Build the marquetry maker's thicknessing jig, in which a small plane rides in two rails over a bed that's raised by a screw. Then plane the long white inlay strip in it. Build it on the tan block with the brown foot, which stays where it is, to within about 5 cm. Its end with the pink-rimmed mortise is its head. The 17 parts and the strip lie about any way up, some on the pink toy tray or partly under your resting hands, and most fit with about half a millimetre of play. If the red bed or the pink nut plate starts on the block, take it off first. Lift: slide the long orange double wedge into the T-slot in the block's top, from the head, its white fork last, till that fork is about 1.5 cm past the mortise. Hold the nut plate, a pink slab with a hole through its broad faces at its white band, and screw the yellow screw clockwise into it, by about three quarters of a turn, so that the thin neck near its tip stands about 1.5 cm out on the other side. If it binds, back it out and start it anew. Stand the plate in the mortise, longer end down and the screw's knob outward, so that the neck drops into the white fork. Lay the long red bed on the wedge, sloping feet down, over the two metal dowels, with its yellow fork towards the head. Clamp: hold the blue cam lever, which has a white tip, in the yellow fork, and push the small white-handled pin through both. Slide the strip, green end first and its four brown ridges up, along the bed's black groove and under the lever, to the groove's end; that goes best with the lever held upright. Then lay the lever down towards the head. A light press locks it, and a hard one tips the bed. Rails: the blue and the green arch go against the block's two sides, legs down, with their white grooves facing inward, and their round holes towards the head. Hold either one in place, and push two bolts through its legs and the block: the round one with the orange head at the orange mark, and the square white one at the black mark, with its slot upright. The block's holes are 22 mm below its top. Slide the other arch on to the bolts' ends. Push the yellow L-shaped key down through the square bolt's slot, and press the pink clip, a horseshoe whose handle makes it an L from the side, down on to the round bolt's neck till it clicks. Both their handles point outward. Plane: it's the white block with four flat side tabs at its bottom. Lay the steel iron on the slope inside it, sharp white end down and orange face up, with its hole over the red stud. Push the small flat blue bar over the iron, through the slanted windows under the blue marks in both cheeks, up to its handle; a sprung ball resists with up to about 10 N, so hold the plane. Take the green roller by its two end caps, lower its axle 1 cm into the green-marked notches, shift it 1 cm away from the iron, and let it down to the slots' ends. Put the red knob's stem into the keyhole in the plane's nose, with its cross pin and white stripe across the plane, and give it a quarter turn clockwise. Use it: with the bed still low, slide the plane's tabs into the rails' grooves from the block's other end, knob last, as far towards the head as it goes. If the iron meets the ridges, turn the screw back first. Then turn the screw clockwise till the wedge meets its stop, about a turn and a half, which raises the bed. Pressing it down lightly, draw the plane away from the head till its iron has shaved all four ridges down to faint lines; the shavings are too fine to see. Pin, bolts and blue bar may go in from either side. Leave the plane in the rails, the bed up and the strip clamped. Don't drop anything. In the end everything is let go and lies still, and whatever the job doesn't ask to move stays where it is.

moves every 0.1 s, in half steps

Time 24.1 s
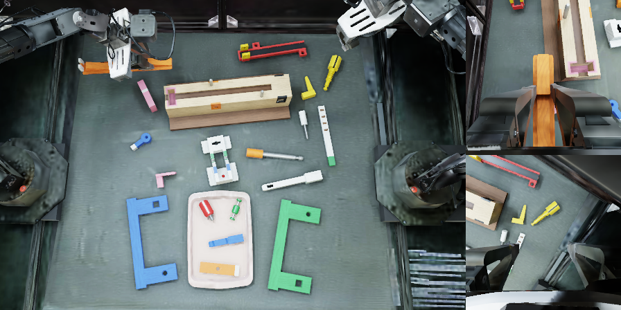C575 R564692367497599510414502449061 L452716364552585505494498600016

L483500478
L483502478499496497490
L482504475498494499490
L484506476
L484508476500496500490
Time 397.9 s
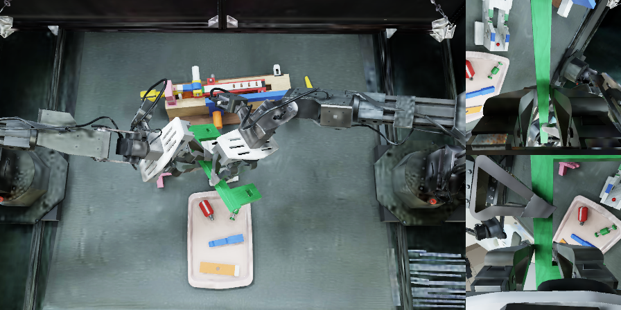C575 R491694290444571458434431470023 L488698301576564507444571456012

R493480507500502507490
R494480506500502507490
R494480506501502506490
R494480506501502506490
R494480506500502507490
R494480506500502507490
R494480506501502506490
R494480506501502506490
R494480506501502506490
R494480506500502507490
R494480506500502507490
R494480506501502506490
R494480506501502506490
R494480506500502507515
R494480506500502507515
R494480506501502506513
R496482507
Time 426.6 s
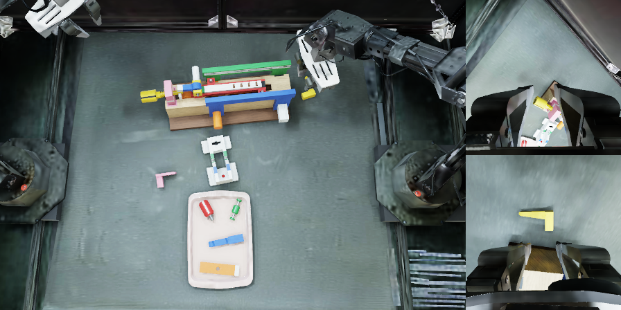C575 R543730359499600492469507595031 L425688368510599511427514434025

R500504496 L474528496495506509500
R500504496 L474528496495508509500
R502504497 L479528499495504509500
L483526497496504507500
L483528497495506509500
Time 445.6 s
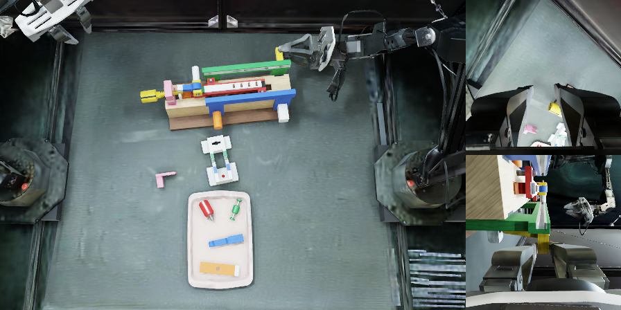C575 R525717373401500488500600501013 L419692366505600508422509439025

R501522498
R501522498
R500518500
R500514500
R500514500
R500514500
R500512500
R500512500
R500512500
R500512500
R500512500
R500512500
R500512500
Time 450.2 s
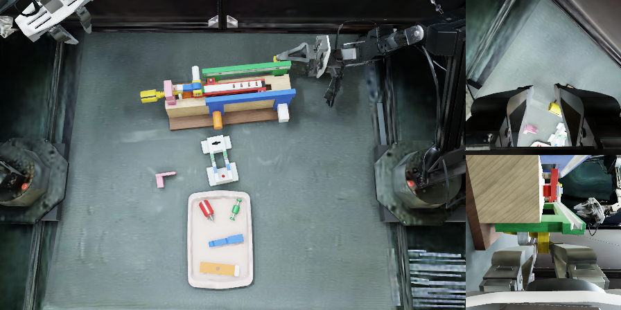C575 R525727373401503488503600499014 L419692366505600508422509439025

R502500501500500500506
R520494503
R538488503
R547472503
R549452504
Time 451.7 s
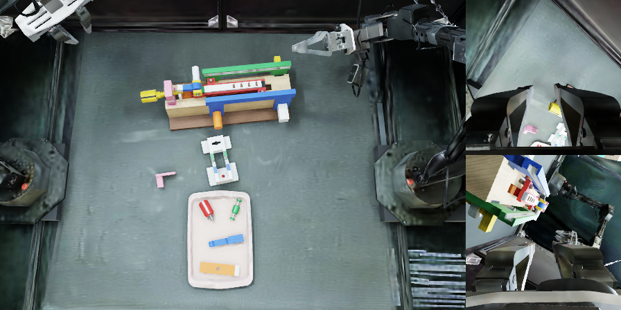C575 R531703366405518476503585552022 L419692366505600508422509439025

R484464462544476497500
R483466463543476498500
R481470462543474498500
R484474462542474497500
R484476462542472497500
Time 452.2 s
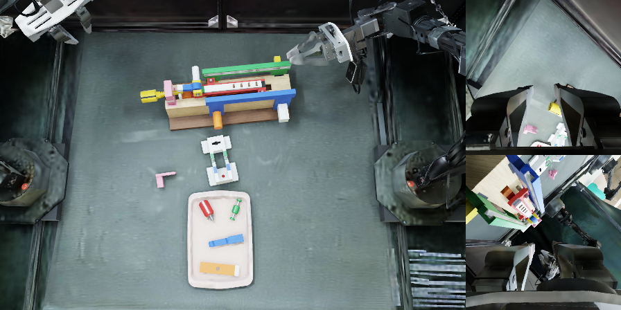C575 R528700358411530466494566575022 L419692366505600508422509439025

R484478464543472498500
R484480464542472500500
R484480464541470502500
R485484467541470502500
R485484467541470502500
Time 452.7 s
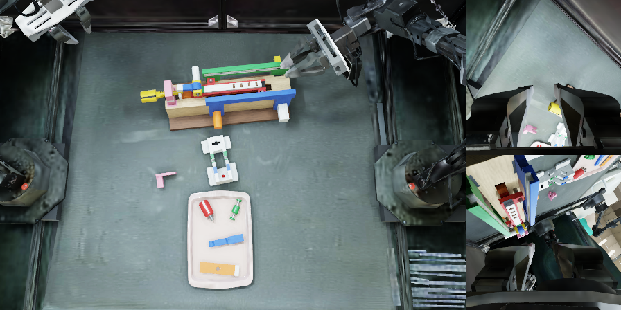C575 R525699351420542458477543587022 L419692366505600508422509439025

R487486468541470502500
R487486468539470501500
R487488471539468501500
R486488473540468504500
R486490473540468504500
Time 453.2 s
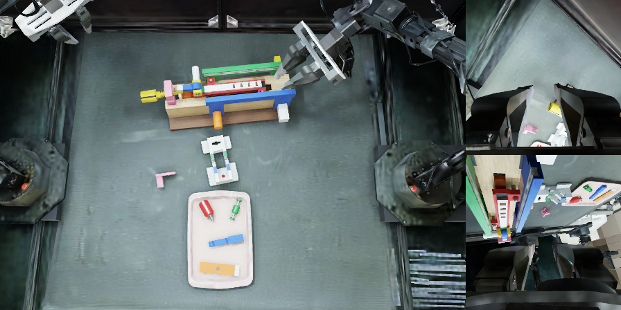C575 R522700344431555453456519588022 L419692366505600508422509439025

R487490475539468505500
R486490477539466505500
R486490477537466504500
R485490479539466505500
R487490480538466507500
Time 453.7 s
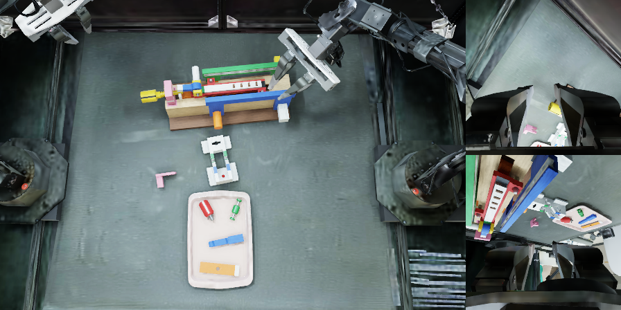C575 R520701339442566453435497576022 L419692366505600508422509439025

R490488489527478505500
R491486492523480505500
R491486492525478506500
R489488491526478507500
R487488490526476507500
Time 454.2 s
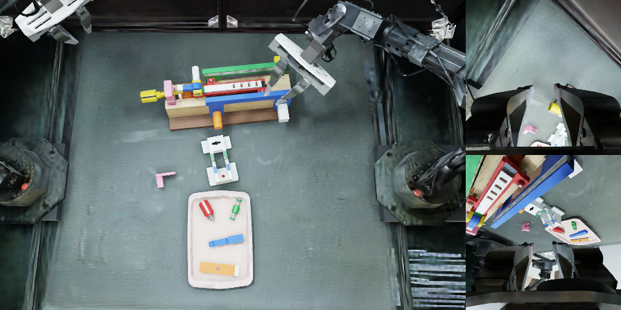C575 R518703336448573454424486563022 L419692366505600508422509439025

R486488492526476507500
R486486492526476507500
R491486495517484506500
R494484499510492506500
R495482504507496504500
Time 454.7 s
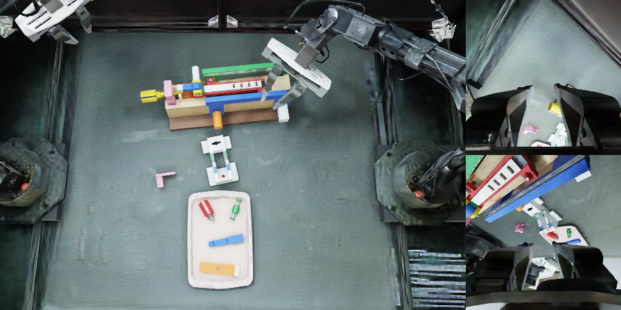C575 R517703334453576456418479553022 L419692366505600508422509439025

R495482504507498504500
R496484502506498506500
R496484502504498505500
R497484501504498505500
R497484501504498505500
R497484501504498505500
R497484501504498505500
R497484501504498505500
R497484501504498505500
R497484501504498505500
R497484501504498505500
R491486495515486507500
R486492489525474506500
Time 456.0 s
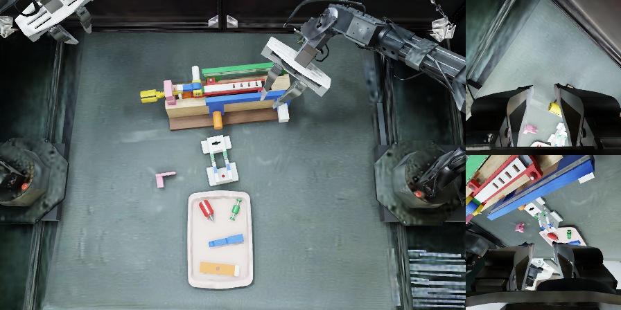C575 R516703334453578458416475548022 L419692366505600508422509439025

R482498487532466506500
R480500487534464507500
R479502489532464506500
R477504491532466506500
R476506493532464506500
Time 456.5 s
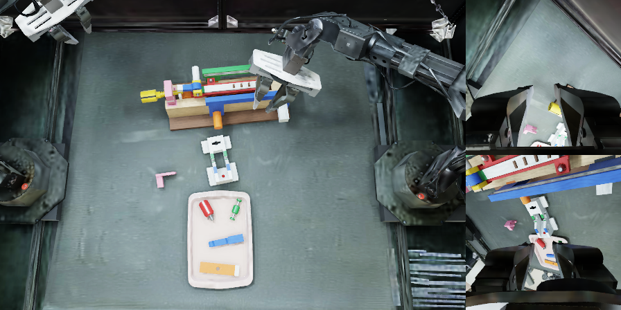C575 R512703331460585465408463516022 L419692366505600508422509439025

R475510491532464506500
R474512493530464504500
R472510492530466504500
R471512494530464504500
R469512493530464504500
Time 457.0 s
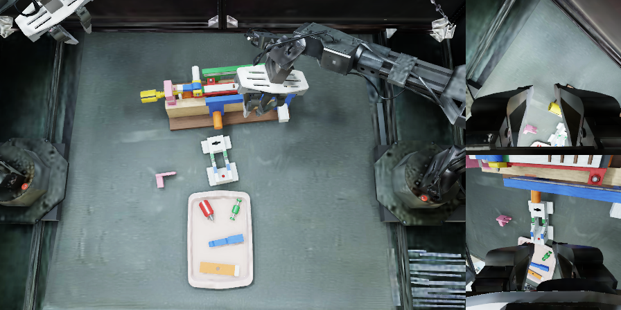C575 R507704328465590474410460482022 L419692366505600508422509439025

R468512492530464504500
R465510492530464504500
R463510491530464504500
R464512490530462504500
R461510490529464506500
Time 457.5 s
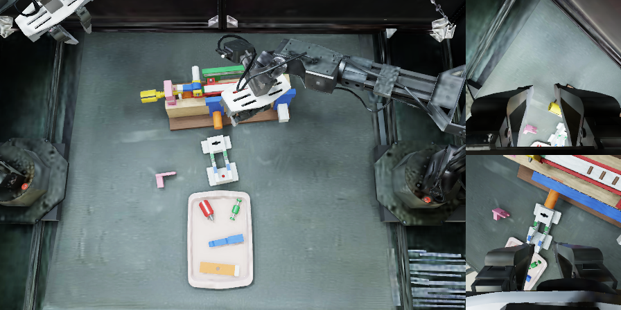C575 R500707325467593485422464449022 L419692366505600508422509439025

R460510489529464506500
R456512487529464506500
R455512486528462508500
R451512484528462508500
R451512484528464508500
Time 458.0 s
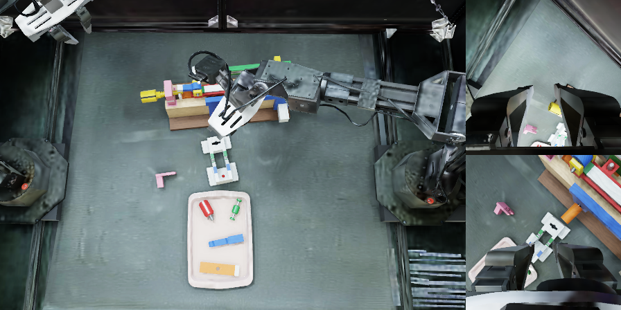C575 R492709322466594494442474423022 L419692366505600508422509439025

R450514481530464509500
R450516478530462509500
R446518476528462508500
R445518475528462508500
R444522473528464508500
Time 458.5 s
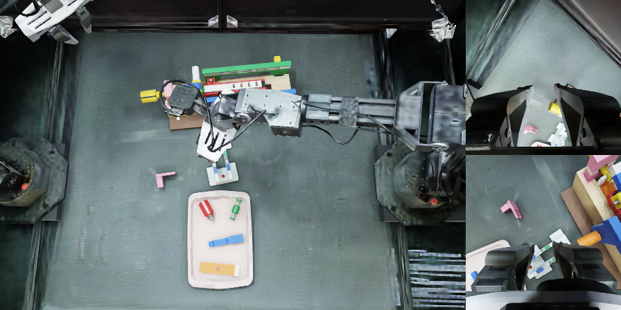C575 R482714316462592502468489406022 L419692366505600508422509439025

R443524470527462510500
R443530467527462510500
R442534469526464511500
R450532471521470511500
R457530474518474509500
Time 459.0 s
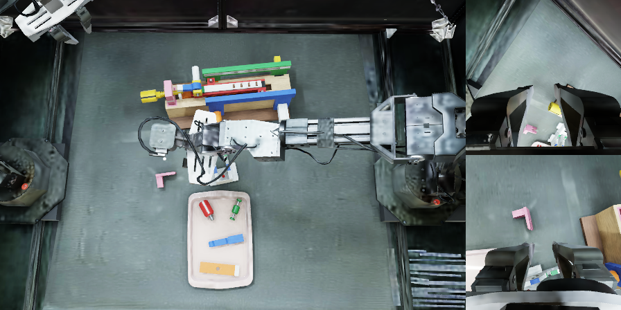C575 R471722309456589507494505400022 L419692366505600508422509439025

R460530478516478508500
R460532480514480508500
R465530481512482507500
R472526485509484508500
R477520488507488507500
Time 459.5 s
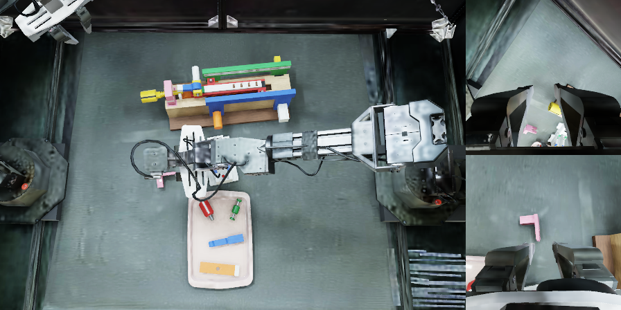C575 R466729304451587508508513401022 L419692366505600508422509439025

R482514491506492506500
R485512493505494503500
R487512494503494502500
R487510494502494504500
R484508495503494507500
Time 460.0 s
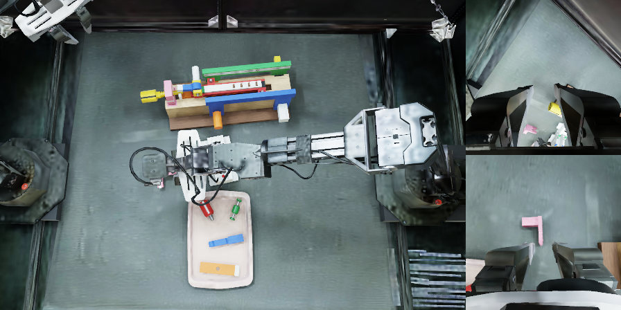C575 R464733303450586508512516402022 L419692366505600508422509439025

R485508493504496505500
R489510495502496504500
R491504495
R492498498
R494498499
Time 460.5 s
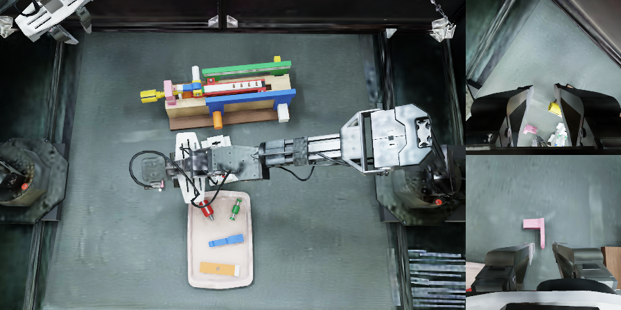C575 R463735303449586508513517402022 L419692366505600508422509439025

R494494499
R494496499
R497496498
R497496498
R497496498
R494496499
R494496499
R497496498
R497496498
R497496501
R497496501
R497496501
R493510503
R490522505
R489526507
R489518507
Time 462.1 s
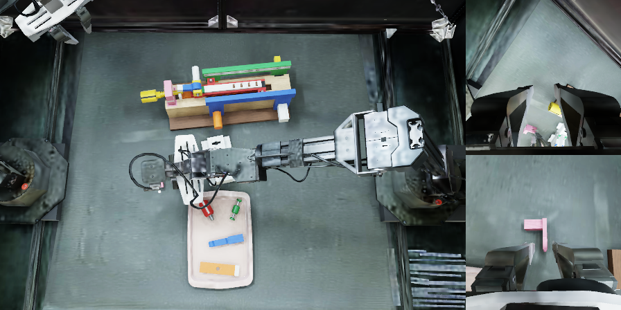C575 R462739302449586507514517402022 L419692366505600508422509439025

R491514506
R490512508
R492512509
R490512508
R492512509
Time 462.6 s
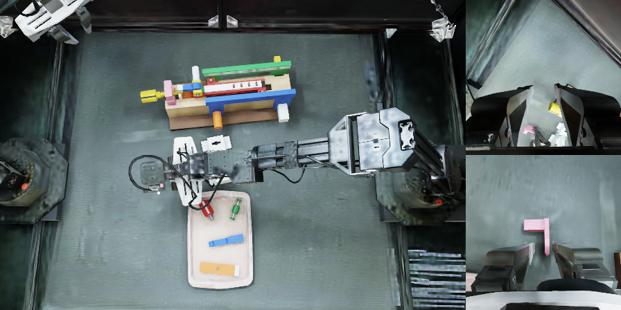C575 R461743302449586507514517402022 L419692366505600508422509439025

R492510509
R492502509
R494498510
R496494510
R498496511
R496496510
R498496511
R498496511
R498498511
R498496511
R498498511
R498498511
R498498511
R498498511
R498498511
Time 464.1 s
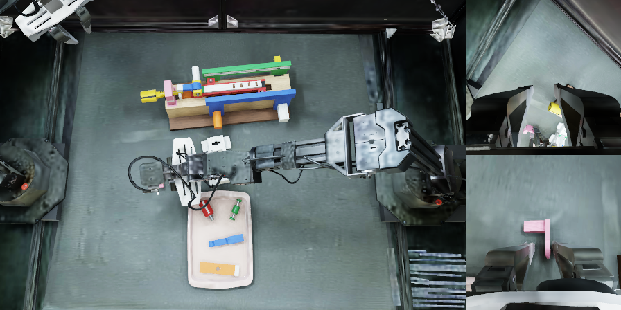C575 R460744302448585507514517403022 L419692366505600508422509439025

R498498511
R498498508
R498498503
hold
hold
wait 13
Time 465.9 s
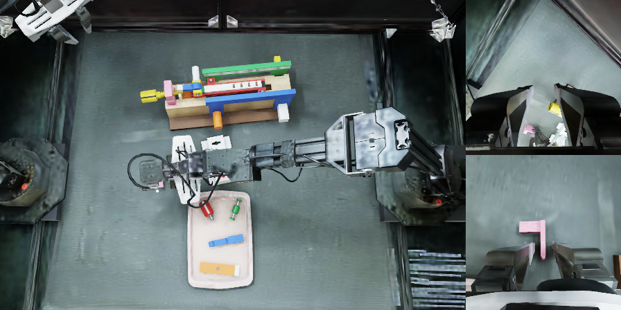C575 R459744304448585508514517402022 L419692366505600508422509439025

R502500501500498500478
R503502499501498498478
R501500498500500500490
hold
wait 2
R500478500 L524498491497494493505
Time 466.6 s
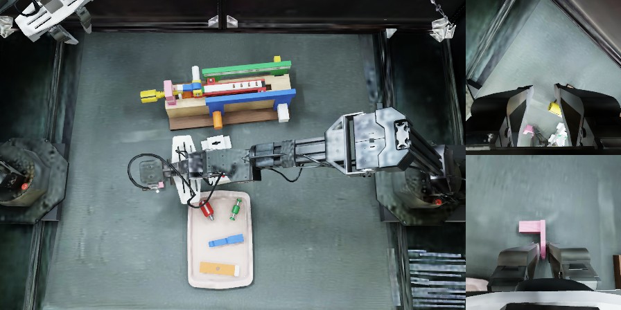C575 R460744304448585508514517403005 L419692366506600508422509438026

R500456500 L545494483493488489505
R491444488504500498496 L567492475491482485500
R479432473507500500496 L580488469487482483500
R475434464506498501496 L573490472489484484500
R478434449512504500496 L573488470486482484500
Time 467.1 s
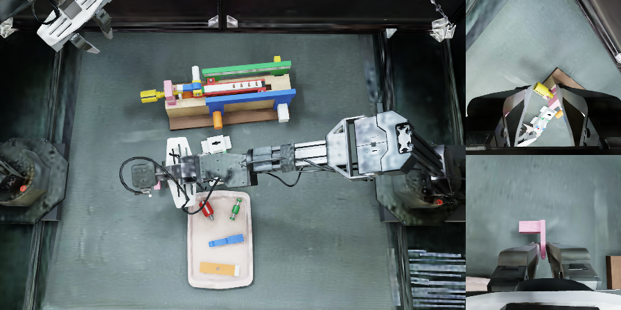C575 R458737301452587512513520403005 L432690361515599501433511426029

R484434446515514498496 L577490467484480483500
R488440448518514497496 L571490469485484486500
R499448460519516500496 L570490463485484486500
R510456476519522500496 L572490460482480487500
R513462487516522501496 L565490463484482488500
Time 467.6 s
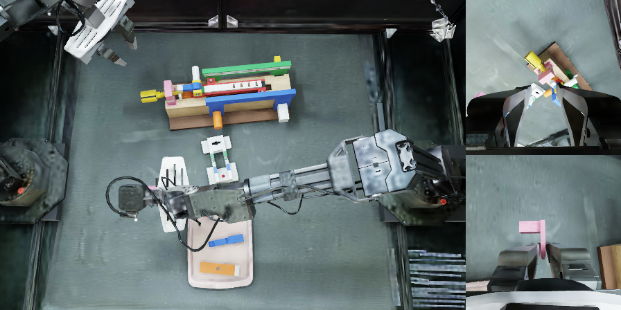C575 R458726292456585529498531405005 L447689353525597492447507415029

R516460493517524503496 L566492458481482488500
R521458496517526506496 L569492456479480489500
R518462497515522507496 L560492460480484490500
R520456498514522508496 L561492455480484490500
R523448505514526511496 L562494449476480493500
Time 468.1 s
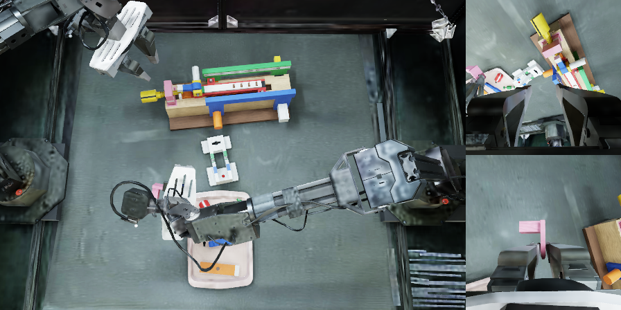C575 R463722292462580546479541411005 L459689344532593483461496408029

R520450505513522513496 L556494455481484493500
R523446505514520516496 L555492452480484495500
R528446508516524517496 L559494447474480496500
R528452508513520513496 L548494452479486496500
R530454509515520514496 L550494446477486495500
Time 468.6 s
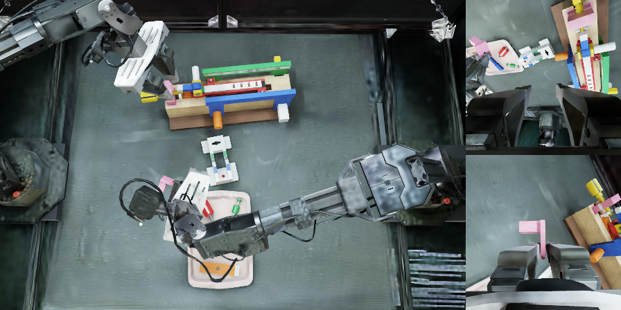C575 R468715293465572560460546421005 L470689334537589473474481405029

R534452514516524517496 L553494441473482498500
R528456512515520514496 L546496448477484500500
R529458511516520517496 L545496443476486501500
R533456515516522519496 L548496438473482502500
R529460513516518517496 L541496445477486500500
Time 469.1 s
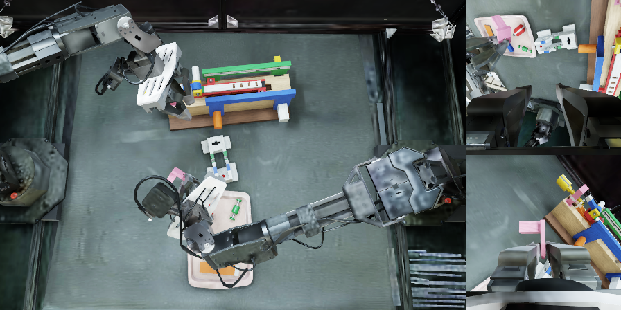C575 R474711296469562572442548434005 L479689322539584462488464407029

R529458513517518518496 L541496438476486501500
R534458514518522520496 L541498434472484507500
R528462512516518517496 L534498441478488505500
R530462512519518519496 L530496448481490505500
R537460516522522525496 L526496455481490505500
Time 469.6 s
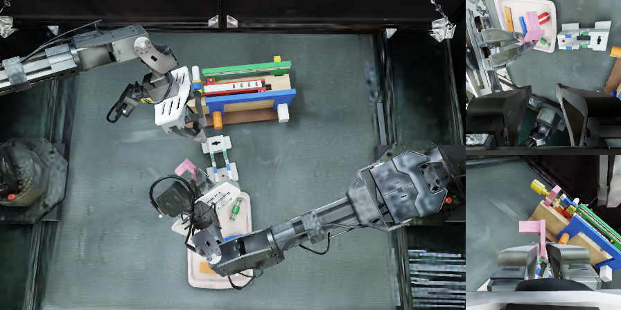C575 R480707299474549583426545450005 L485690311540580454500450413029

R542460516525522527496 L519494465486492501500
R543460517527522528496 L513494480493498500500
R543462515529520530496 L505494491
R539464512529518530496 L504494493
R528472508521512520496 L504492493
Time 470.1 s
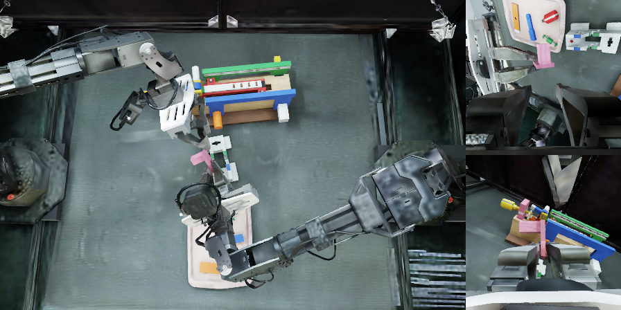C575 R488702302480529594411534470005 L487691308540578452501447415029

R525478506520508517496 L504492493
R523484505519508514496 L504492493
R524486503519508514496 L503492495
R521490501519506512496 L503494495
R519496500519506512496 L502496497
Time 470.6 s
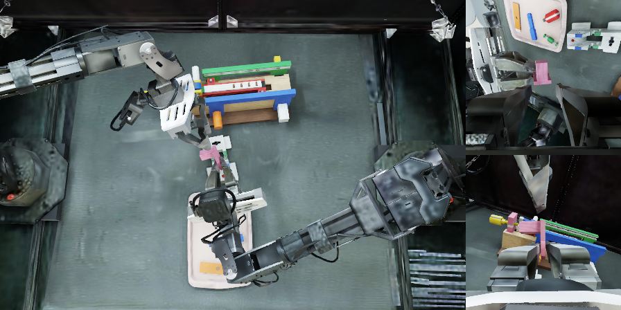C575 R492699303483517597405525479005 L487690308540578452502447415029

R521498501519506512496 L502496497
R521498501520506510496 L500496496
R514500499516504505496 L500496496
R508500498511500502496 L501496498
R506500499507500500496 L501496498
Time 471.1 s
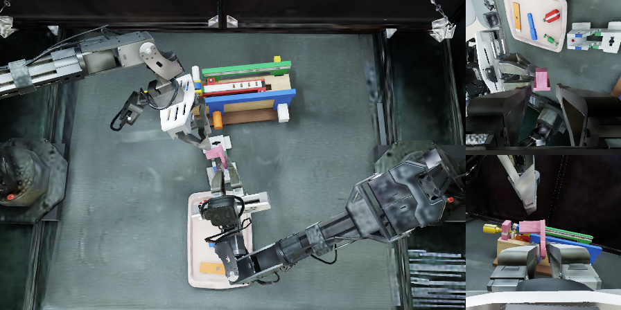C575 R494699303486509599403520484005 L487690308540578452502447415029

R505500496506500499496
R504500498506498499496 L501496498
R504500498506498499496
R504500498
R504498498
R504498498
R504498498
R504498498
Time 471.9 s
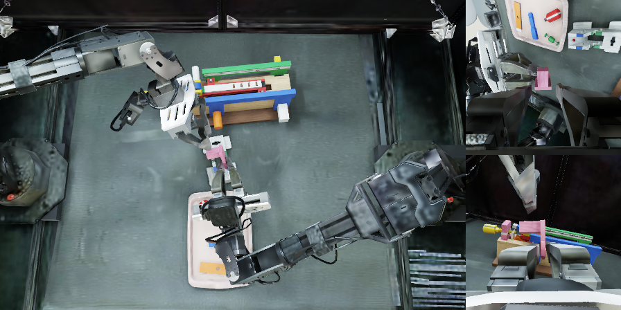C575 R494699303485508599403520484005 L487690308540578451502446416029

R504498498
hold
hold
hold
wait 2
L504510493498498499500
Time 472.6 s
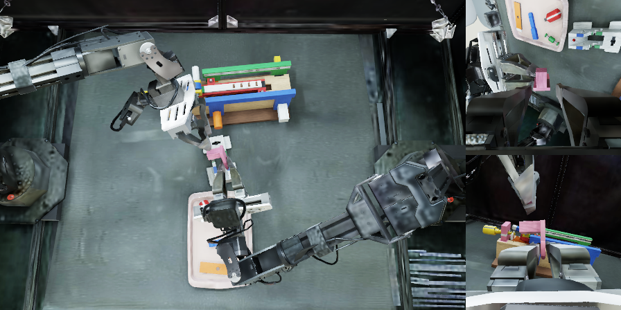C575 R495699303485506599404521484005 L488690308540577451502446416029

L507518488497498501500
L507526485496498502500
L501524491
L500524493
L501524491
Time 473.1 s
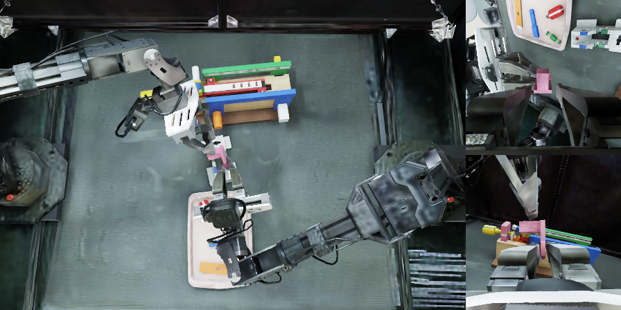C575 R495699303485506599404521484005 L490692306541577451502445416029

L502524489
L502524489
L502524489
L499518494
L495514497
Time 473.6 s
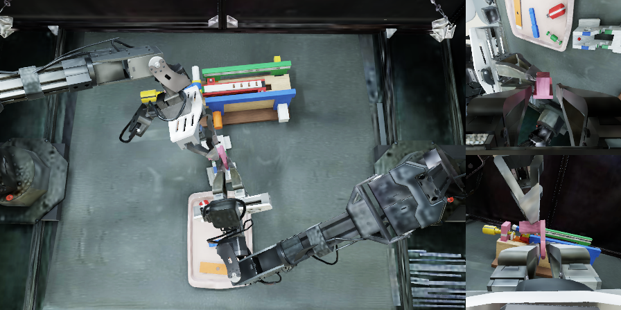C575 R495699303485506599404521484005 L491694304541577451503445416029

L494512499498500503470
L496510500498500503470
L496510500498500503484
L494510499499500502485
L494510499499500502485
L494510499499500502485
L494510499
L494508499
L494508499
L494508499
L494508499
L494508499
L493508500
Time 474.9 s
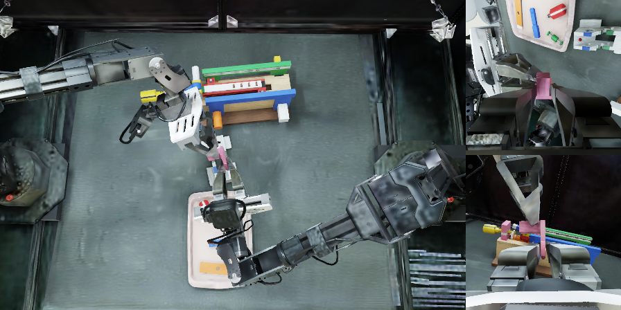C575 R495699302485507599404521484005 L491695304541576450503444417015

L494508501
L496506502
L496506502
L496506502
L496506502
L496506502
L496504502
L497504501
L497504501
L497504501
L497504501
R500498500500500500516 L497504501
R500498500500500500516 L497504501
R500500500500502500512 L497504501
R500504500 L503496502
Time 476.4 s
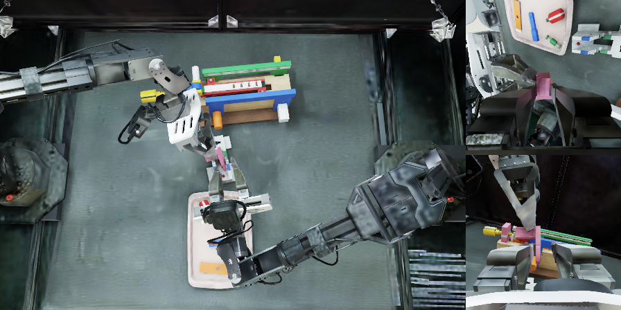C575 R495698302485505599404521484020 L490696304540577450503445417015

R500504500 L503494502
R500506500 L503494502
R500506500 L504494500
R503504480 L504494500
R506504459 L504494500
R506508445492500498537 L504496500
R504514432486498496537 L503496502
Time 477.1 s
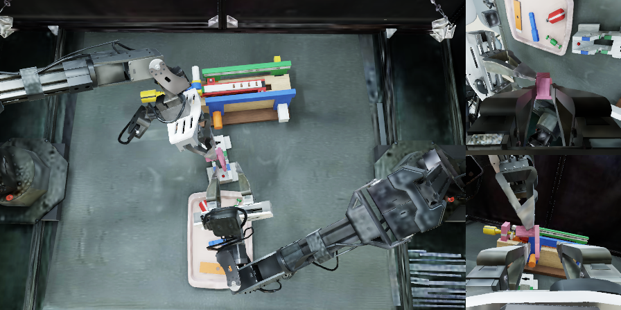C575 R496698298486507599403520485042 L490696304540577450503445417015

R495524455473496495524 L503496502
R491530485463498496505 L503494502
R490528508454502498500 L489476503500502496490
R492514521452506501500 L475458503502504492490
R492508528451508503500 L461438506506508490490
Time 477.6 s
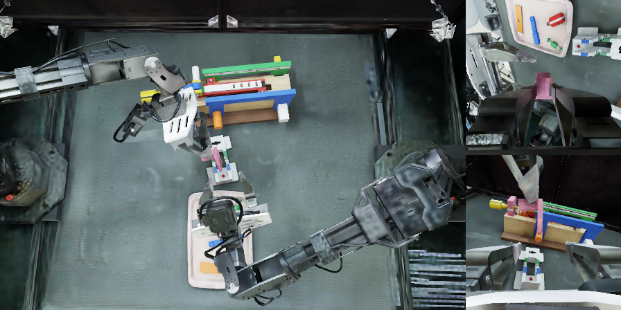C575 R495704296488532594404520481056 L487694304539577450501445416015

R494508529453508504500 L454426507508510486490
R496512530452508506500 L449426511512514484490
R497516528452506506500 L446428511515516483490
R498528529452506506500 L446436519522522483490
R498538529453504504500 L448442524527526484490
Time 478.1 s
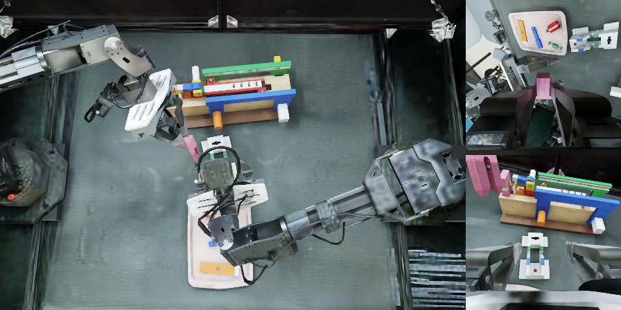C575 R494708303492561579403512481056 L475681306539579453483456412015

R496554526453504504500 L457454532527530486490
R494564522455502505500 L468458537529530487490
R492574514458502507500 L481466542529530487490
R490580508460500508500 L488472542528530489490
R493558500471500505500 L497480536520520491490
